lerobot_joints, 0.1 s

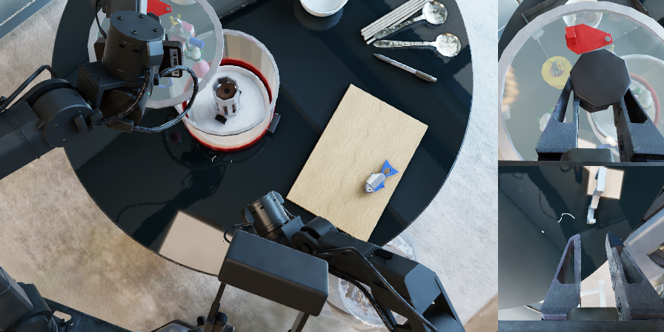R joints 57 115 -78 31 -16 107, 228 -22 59, -8 15 -99, -82 -57 -1, 21. L joints -31 84 -94 23 44 -18, 472 257 337, 75 23 -62, 29 -96 -1, 26. Camera 239 19 960, 15 6 -99, 34 -94 0
{"right_j1.pos": 56.5, "right_j2.pos": 114.9, "right_j3.pos": -78.0, "right_j4.pos": 31.2, "right_j5.pos": -16.3, "right_j6.pos": 106.5, "right_grip.pos": 21, "left_j1.pos": -31.4, "left_j2.pos": 84.3, "left_j3.pos": -94.4, "left_j4.pos": 23.4, "left_j5.pos": 44.0, "left_j6.pos": -17.9, "left_grip.pos": 25}

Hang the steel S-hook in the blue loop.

{"right_j1.pos": 55.6, "right_j2.pos": 116.4, "right_j3.pos": -76.5, "right_j4.pos": 27.0, "right_j5.pos": -15.8, "right_j6.pos": 110.8, "right_grip.pos": 21, "left_j1.pos": -31.4, "left_j2.pos": 84.3, "left_j3.pos": -94.4, "left_j4.pos": 23.4, "left_j5.pos": 44.0, "left_j6.pos": -17.9, "left_grip.pos": 0}
